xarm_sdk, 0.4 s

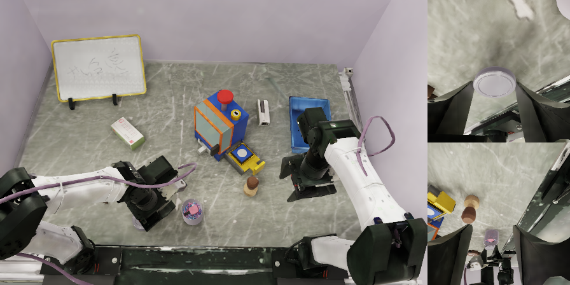R 171 -244 147, -2 -2 -100, -98 -21 2, 63. L 127 152 20, 11 -12 -99, -76 -65 -1, 64. Camera -175 -14 938, 52 -3 -86, 1 -100 4
right.set_servo_cartesian([170.6, -243.8, 146.6, 178.8, -0.9, -78.0])
right.set_gripper_position(589)
left.set_servo_cartesian([126.6, 152.1, 20.1, -179.7, -9.0, -49.4])
left.set_gripper_position(597)

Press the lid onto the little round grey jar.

right.set_servo_cartesian([170.5, -243.8, 146.5, 178.7, -0.9, -78.0])
right.set_gripper_position(594)
left.set_servo_cartesian([122.1, 132.6, 72.0, -179.9, -9.3, -50.1])
left.set_gripper_position(470)
